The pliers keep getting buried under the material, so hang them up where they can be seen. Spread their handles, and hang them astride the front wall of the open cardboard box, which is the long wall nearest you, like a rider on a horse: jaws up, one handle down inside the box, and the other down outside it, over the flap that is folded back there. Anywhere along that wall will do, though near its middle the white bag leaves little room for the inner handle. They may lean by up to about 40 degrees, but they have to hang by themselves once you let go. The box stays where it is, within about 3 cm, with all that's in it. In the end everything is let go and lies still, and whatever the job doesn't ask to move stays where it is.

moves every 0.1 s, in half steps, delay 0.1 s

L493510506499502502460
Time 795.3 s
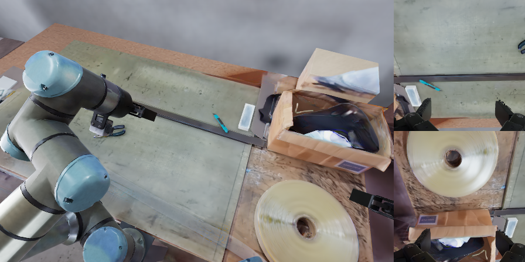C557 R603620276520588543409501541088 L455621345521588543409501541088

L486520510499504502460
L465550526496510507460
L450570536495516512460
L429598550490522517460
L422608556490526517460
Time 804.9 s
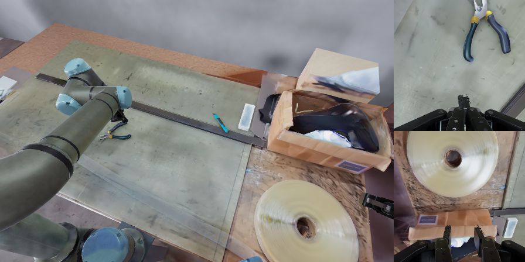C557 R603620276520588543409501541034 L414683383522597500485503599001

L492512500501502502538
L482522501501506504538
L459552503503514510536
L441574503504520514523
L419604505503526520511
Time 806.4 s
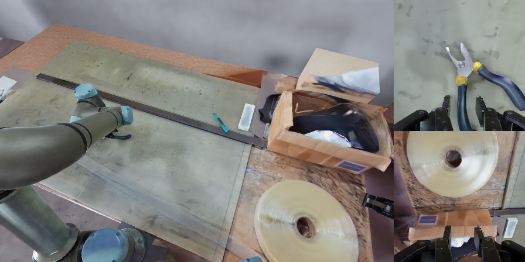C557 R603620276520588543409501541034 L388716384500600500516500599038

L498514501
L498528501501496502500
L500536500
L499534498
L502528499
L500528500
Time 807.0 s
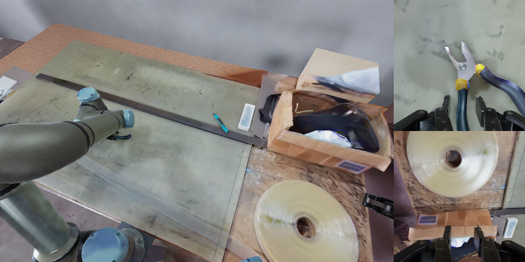C557 R603620276520588543409501541034 L388721384500600501514500599038

L500516500
L499510498
hold
hold
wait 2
L500500500500500500462
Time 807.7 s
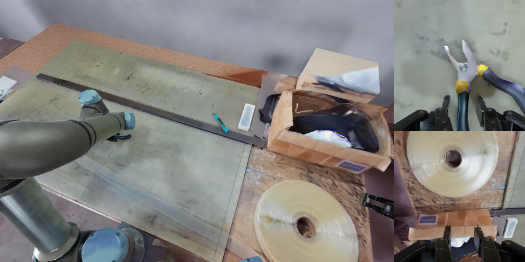C557 R603620276520588543409501541034 L388724384500600500514500599038

L500500500500500500462
L500500500500500500464
L500500500500500500480
L500500500500500500484
L500500500500500500484
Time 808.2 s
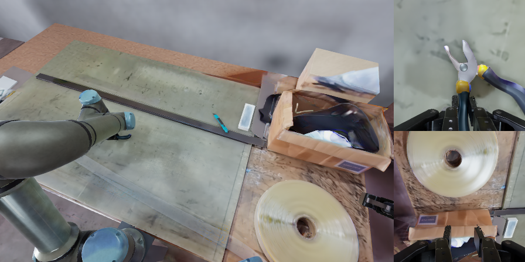C557 R603620276520588543409501541034 L388724384500600500514500599017

L500500500500500500484
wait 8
L500494500
L500490500
L500478500
L501468502
L501470504
L501478504
L501488504
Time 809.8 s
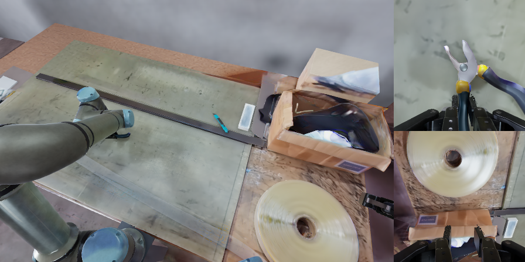C557 R603620276520588543409501541034 L388720384500600500514500599017

L501492502
L501496502
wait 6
L508490500499496498490
L516482500501492496490
L541454497499480490490
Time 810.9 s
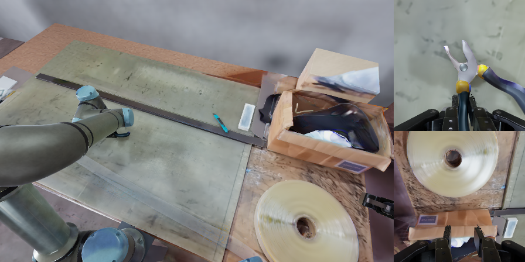C557 R603620276520588543409501541034 L388718384500600500513500599017

L559436495498472486490
L585410492497460480490
L597398493496456478490
L612392493493450475490
L614396492491450475490
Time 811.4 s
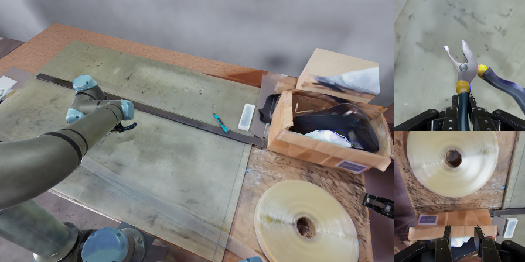C557 R603620276520588543409501541034 L404700383513599500487501599017

L620402491489450474490
L622404490489452474490
L628412491487452474490
L630416490485452475490
R492500510501498502500 L634422491481452476490
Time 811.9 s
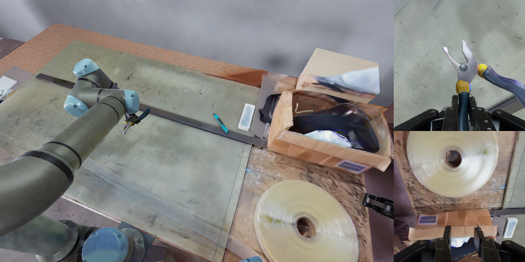C557 R603620276520588543409501541034 L432679381532595501452516586017

R487500520503498503500 L634424491479452475490
R467502548507494511500 L640432490477454475490
R454502568508490514500 L640436490476456473490
R431506597511486520500 L644444489475458476490
R422502610512484522500 L644446490474458474490
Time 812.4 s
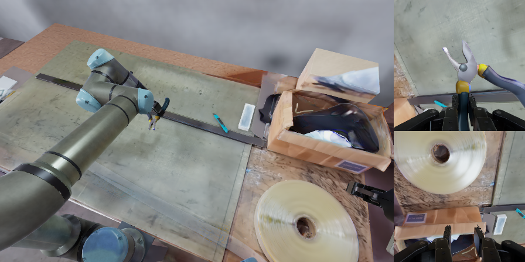C557 R597621285513587547407493537034 L463663379550587500430540559017

R413504623515484525500 L648452489473458476490
R413504623515482527500 L646454488470460475490
R413504623515484527500 L648456487469462475490
R413504623515482525500 L646458488467464476490
R413504623515484525500 L648456487465464476490
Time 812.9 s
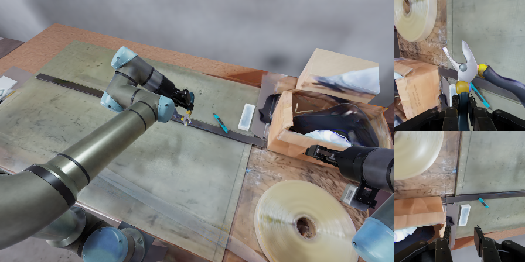C557 R578621312489582557407472523034 L496651377566575501427564525017

R413504623515482525500 L648456487463466477490
R413502623515484525500 L646456490462468475490
R413502623515482525500 L646456490462468475490
R423502607514486523500 L630462490465472478490
R435502592511486520500 L613466490470476481490
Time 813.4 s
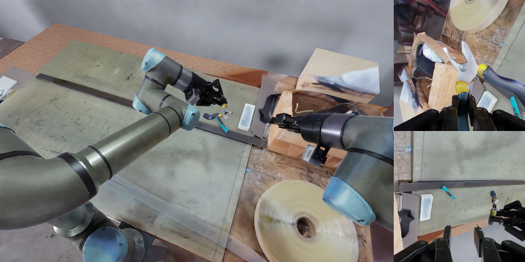C557 R558622339467570563412453507034 L528641374579561501439578486017

R456502561507492512500 L576480496480486487490
R468502542505494509500 L553486496485490492490
R486500518 L523496500493496498490
R494500508 L510500499
L501504502
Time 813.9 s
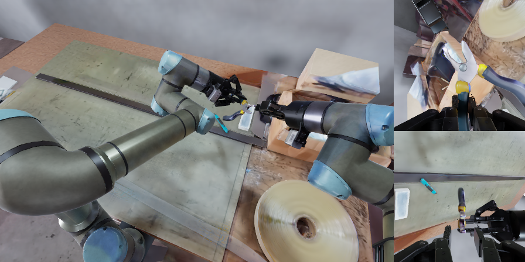C557 R550623350457564564417445500034 L543636373584555501448580470017

L500504500
L500504500
L498504501
L500504500
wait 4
R496506507
R491514513
R479534530
R470548541
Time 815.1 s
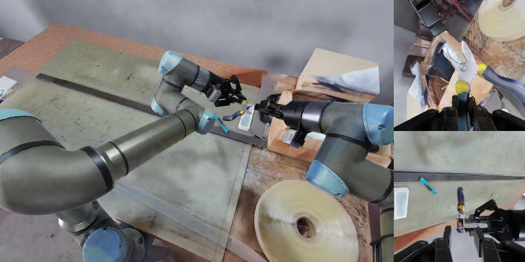C557 R549624352457564564417445499034 L543637373583555501448580470017

R467552546
R470546543
R478534533
R482528526
R491512513
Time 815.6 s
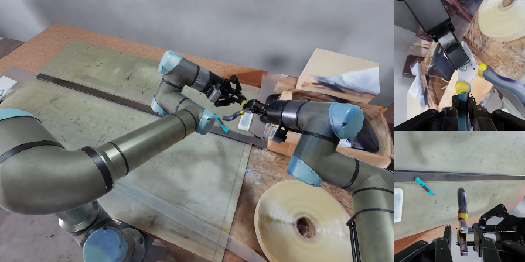C557 R543633361457564564417445499034 L543637373583555501448580470017

R498506507
hold
hold
R501502502500500500466
R501502502500500500466
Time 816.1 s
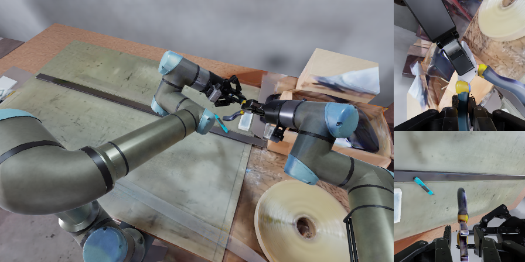C557 R542634362457564564417445499034 L543637373583555501448580470017

R501502502500500500467
R498500501500500500483
R498500501500500500490
R500500500500500500490
R500500500500500500490 L498500501500500500529
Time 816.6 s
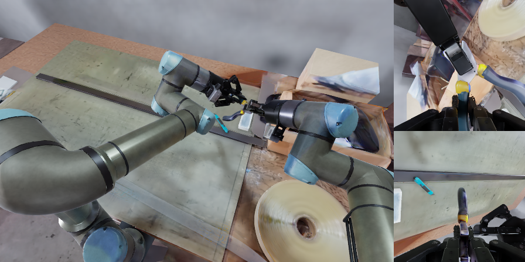C557 R542635362457564564417445500011 L543637373583555501448580470017

L498500501500500500529
L498498501500500500529
L498498501500500500518
R515498500495500497490 L485490500500500500505
R529498501490500494490 L473480501
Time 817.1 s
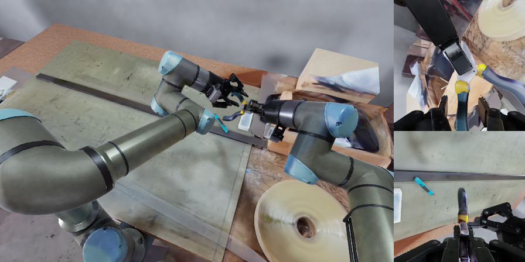C557 R542635362457564564417445500011 L542637373583555501448580470046

R572496499478502489490 L444462500
R603498499469502485490 L425452499
R643494501457504480490 L429452498
R658496501451504478490 L448466499
R668494501448506475490 L477484500
